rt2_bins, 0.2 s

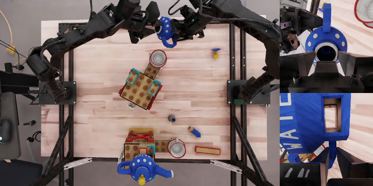R 238 -115 147, -24 55 -80, 5 -81 -58, 12. L 278 -31 179, 7 -81 -58, -31 54 -79, 46. Camera -2 8 850, 0 5 -100, 0 -100 -5

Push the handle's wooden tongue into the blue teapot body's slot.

0 128 128 128 128 127 128 174 128 128 128 128 128 127 156
